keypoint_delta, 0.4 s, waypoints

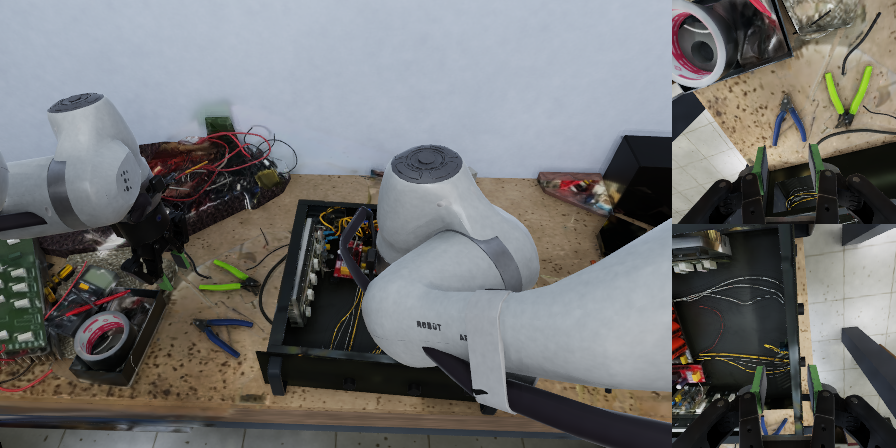R 88 636 370, 2 100 4, -14 4 -99, 45. L -302 665 507, 10 99 -4, 38 0 92, 45. Camera 833, -1 73 68, 100 2 0

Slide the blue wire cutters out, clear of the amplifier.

R498481499494502487496497496 L500500500498500496502500504
